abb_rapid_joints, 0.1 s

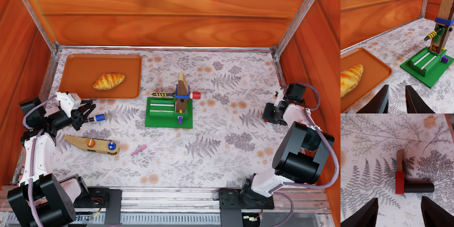R joints -23 91 53 -26 -4 -6, 334 -448 70, 42 -12 -90, -30 -95 -1, 48. L joints 25 61 33 -13 68 39, 288 269 211, 65 -72 -25, -74 -67 0, 16. Camera -146 5 957, 48 -2 -88, 0 -100 3
T_ROB_R: MoveAbsJ [-22.9,91.0,53.2,-26.4,-3.7,-6.2], vmax, fine, tool0;
T_ROB_R: g_MoveTo 48.1;
T_ROB_L: MoveAbsJ [25.3,61.0,33.3,-12.8,68.2,39.1], vmax, fine, tool0;
T_ROB_L: g_MoveTo 16.3;

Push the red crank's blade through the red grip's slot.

T_ROB_R: MoveAbsJ [-22.9,91.5,53.1,-25.3,-3.7,-5.6], vmax, fine, tool0;
T_ROB_R: g_MoveTo 47.6;
T_ROB_L: g_MoveTo 16.1;
